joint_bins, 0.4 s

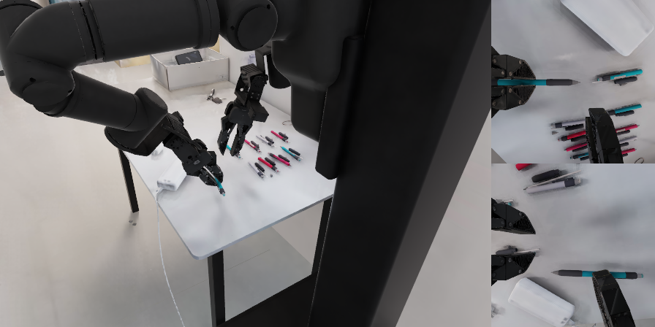R joints -66 -26 100 -113 32 14 63, 306 97 76, 8 29 -95, 17 94 30, 29. L joints -19 88 -68 -134 103 20 16, 204 180 57, 18 -52 -83, -18 -85 50, 11. Camera -522 504 617, 73 -42 -54, -49 -87 1

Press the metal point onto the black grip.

119 130 125 141 113 113 140 72 128 128 128 128 128 128 128 0
